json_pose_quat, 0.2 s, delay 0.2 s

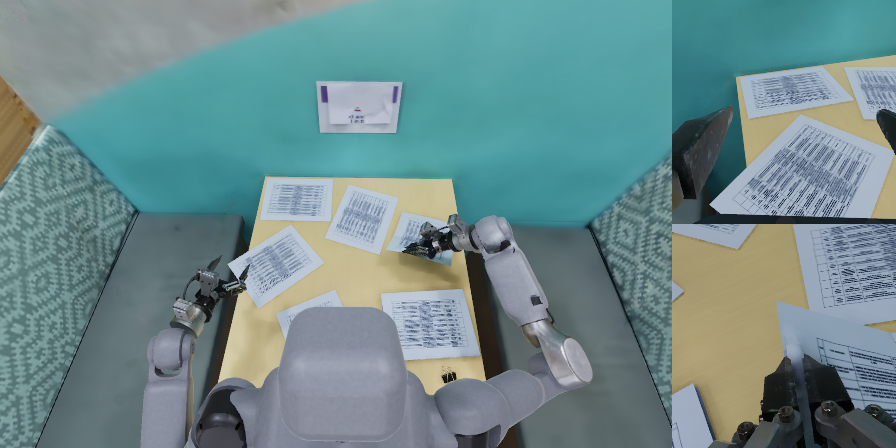R 542 -190 125, 19 70 -69, 96 -29 -3, 9. L 422 328 245, 94 -27 -22, -28 -96 -3, 88. Camera -83 -5 1198, 56 4 -83, 4 -100 -2
{"right": {"position": [0.542, -0.190, 0.125], "rotation": [0.246, -0.740, -0.543, -0.310], "gripper": 0.009}, "left": {"position": [0.422, 0.328, 0.245], "rotation": [0.079, 0.773, -0.120, 0.618], "gripper": 0.088}}

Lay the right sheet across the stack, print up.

{"right": {"position": [0.481, -0.198, 0.189], "rotation": [0.268, -0.696, -0.598, -0.292], "gripper": 0.000}}
